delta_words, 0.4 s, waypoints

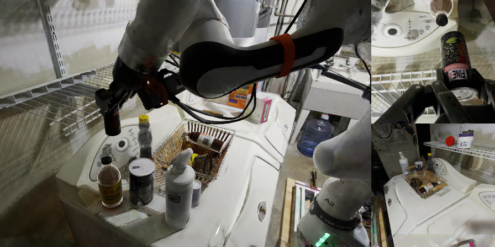R -174 262 485, -52 81 27, -49 -3 -87, 40. Camera 634, 3 52 85, 100 -5 0

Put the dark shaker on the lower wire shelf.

R left 38 up 30 away 45 tipaway 1 ccw 2 tipright 2 close 40
